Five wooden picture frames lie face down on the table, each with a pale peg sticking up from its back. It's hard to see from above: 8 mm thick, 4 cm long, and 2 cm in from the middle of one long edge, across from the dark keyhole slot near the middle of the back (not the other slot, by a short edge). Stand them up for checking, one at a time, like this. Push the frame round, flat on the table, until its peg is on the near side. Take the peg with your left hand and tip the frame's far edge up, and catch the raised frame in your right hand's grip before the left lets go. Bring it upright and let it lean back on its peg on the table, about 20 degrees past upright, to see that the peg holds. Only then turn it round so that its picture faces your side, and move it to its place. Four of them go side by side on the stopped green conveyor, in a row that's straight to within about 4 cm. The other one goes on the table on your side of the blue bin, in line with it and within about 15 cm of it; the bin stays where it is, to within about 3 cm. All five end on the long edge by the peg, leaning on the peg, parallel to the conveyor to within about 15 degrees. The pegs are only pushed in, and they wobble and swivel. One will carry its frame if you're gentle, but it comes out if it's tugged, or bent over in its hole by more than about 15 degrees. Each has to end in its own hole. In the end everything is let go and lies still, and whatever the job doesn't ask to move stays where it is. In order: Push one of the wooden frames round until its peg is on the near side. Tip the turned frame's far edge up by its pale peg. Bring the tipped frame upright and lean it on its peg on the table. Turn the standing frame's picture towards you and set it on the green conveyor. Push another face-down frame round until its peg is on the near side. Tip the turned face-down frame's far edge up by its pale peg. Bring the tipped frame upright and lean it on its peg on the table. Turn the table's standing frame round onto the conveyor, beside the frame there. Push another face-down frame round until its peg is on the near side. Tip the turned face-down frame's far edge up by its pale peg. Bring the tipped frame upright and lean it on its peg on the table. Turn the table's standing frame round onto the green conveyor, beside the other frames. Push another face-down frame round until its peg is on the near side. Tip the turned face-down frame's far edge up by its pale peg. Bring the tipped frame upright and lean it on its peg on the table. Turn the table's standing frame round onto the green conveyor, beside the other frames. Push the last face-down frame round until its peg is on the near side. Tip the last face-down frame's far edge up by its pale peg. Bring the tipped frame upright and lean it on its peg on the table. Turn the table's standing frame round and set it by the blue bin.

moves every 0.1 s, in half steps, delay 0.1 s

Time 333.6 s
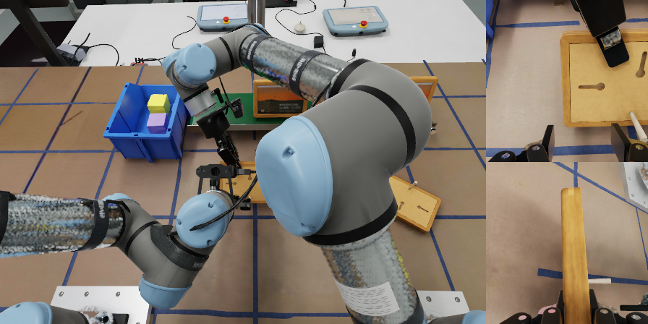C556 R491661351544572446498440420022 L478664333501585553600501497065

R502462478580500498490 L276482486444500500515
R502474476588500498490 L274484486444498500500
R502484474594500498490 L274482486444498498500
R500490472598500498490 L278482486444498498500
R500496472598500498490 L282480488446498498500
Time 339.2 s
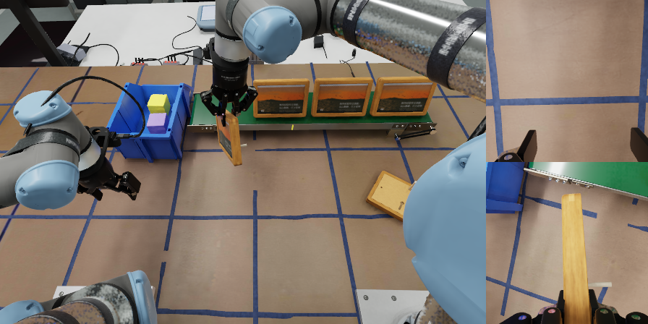C556 R485631371487598488593516533022 L413659331501600500600499498088

R482494814526288622490
R488510804528318612490
R494528786526348600490
R500548744524378584490
R506566694522408568490
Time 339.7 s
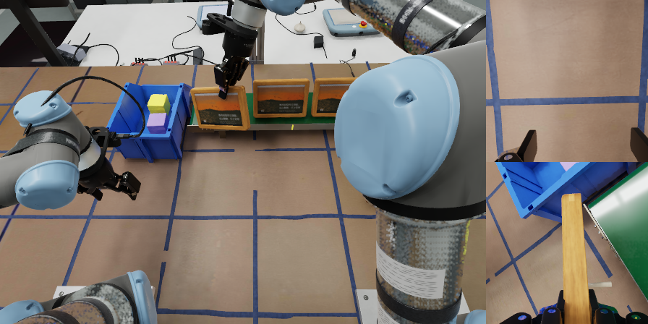C556 R482630397467590473542540582022 L413659331501600500600499498088

R508564638516438550490
R508554582512464532490
R506536544506482516490
R504520522504492508490
R502510510
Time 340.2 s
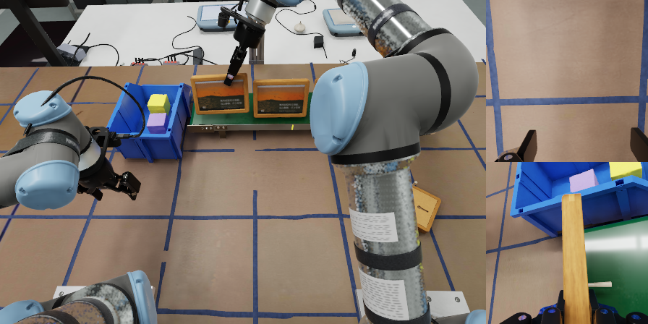C556 R482638417455583467503538592022 L413659331501600500600499498088

R502504506
R502502504
hold
hold
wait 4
R500504500
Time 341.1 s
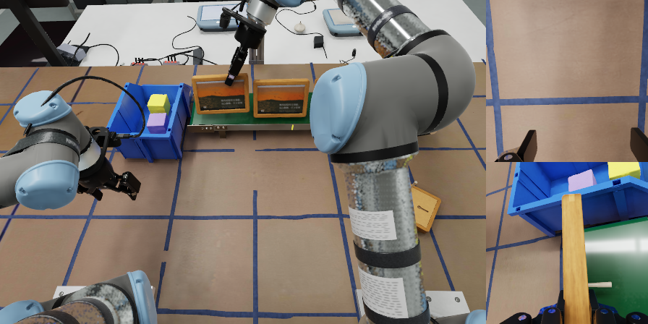C556 R483640418454583467502538593022 L413659331501600500600499498088

R500508500
R500518500
R500526500
R500526500
R498524500
R498518500
R498510500
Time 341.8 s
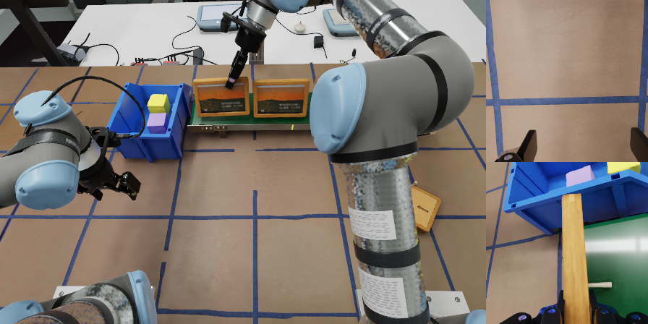C556 R483643418454583467502538593022 L413659331501600500600499498088

R498506500500500500523
R500502498500500500523
R500500498500500500523
R500500498500500500523
R512480506500500500516
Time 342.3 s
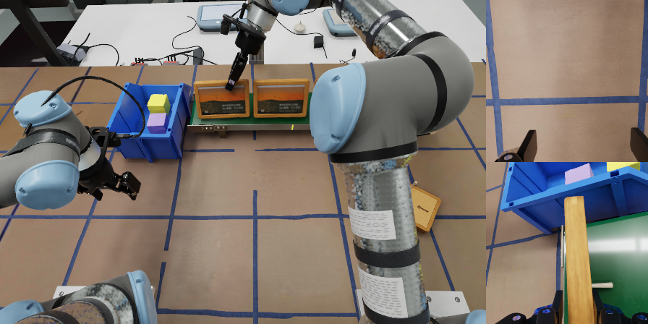C556 R483644418454582467502538593037 L413659331501600500600499498088

R522460514
R540432526
R554412534
R550422512
R542432486
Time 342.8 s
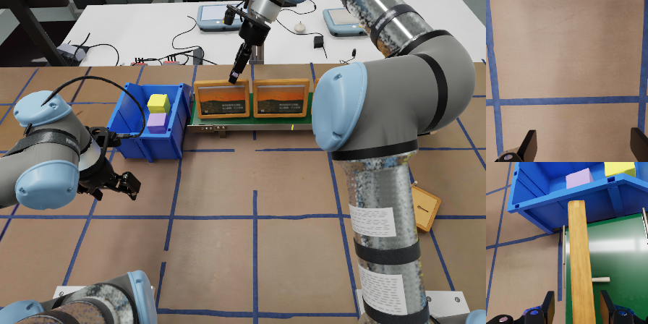C556 R486637420454582467502538593045 L413659331501600500600499498088

R540446430502496498500
R542452382504494498500
R576464360512486498500
R608472352518480496500
R648484366526472494500
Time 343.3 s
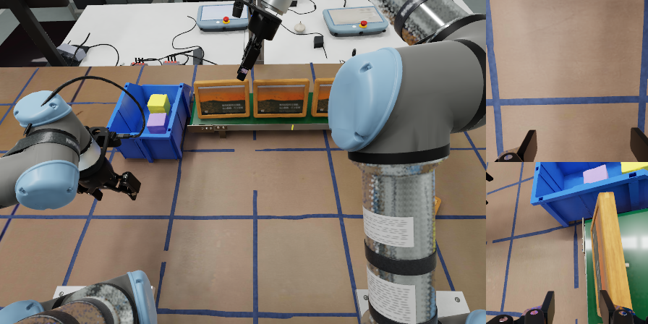C556 R494629410455583467500536593045 L413659331501600500600499498088

R678490382530466494500
R698496396532462492500
R708498406534460490500
R714500410532458490500
R716500414532456488500
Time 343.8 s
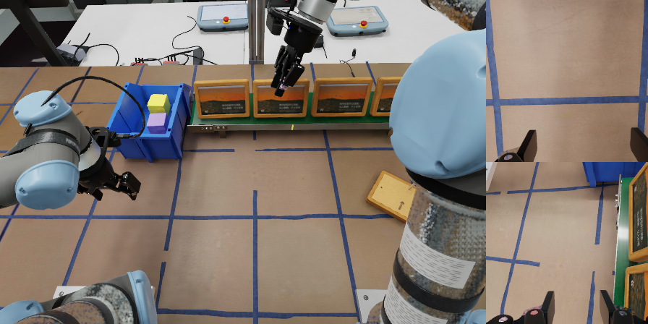C556 R520628393463589473484522596045 L413659331501600500600499498088

R718500414530456488500
R718498416530454488500
R718498416530454486500
R718498416528454486500
R718500416528454484500
